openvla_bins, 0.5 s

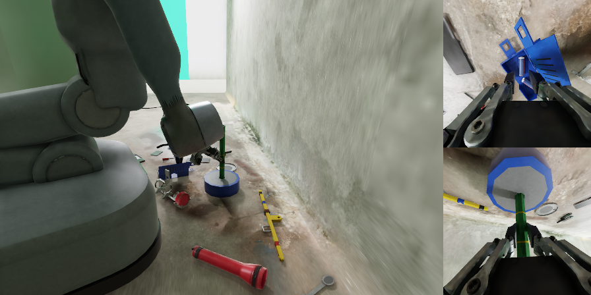R -1 59 1016, 53 50 69, -65 -29 71, 22. L -209 85 1175, 0 93 36, -18 36 -92, 29. Camera 558, 0 -93 -36

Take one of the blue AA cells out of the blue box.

128 138 132 128 128 128 0 128 128 128 128 128 128 70
